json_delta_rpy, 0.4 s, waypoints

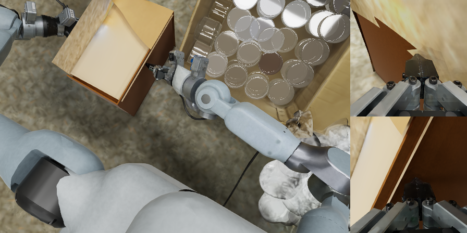R 358 318 289, 10 84 -54, 52 -51 -69, 0. L 389 528 280, 59 -64 -49, -69 -71 8, 0. Camera 117 70 1199, 14 8 -99, 50 -86 0

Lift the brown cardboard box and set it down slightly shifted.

{"right": {"position": {"x": -0.8, "y": 12.3, "z": 35.5}, "rotation": {"roll": 2.0, "pitch": -0.2, "yaw": 0.5}}, "left": {"position": {"x": -0.2, "y": -12.4, "z": 22.6}, "rotation": {"roll": -1.2, "pitch": -0.3, "yaw": -1.6}}}
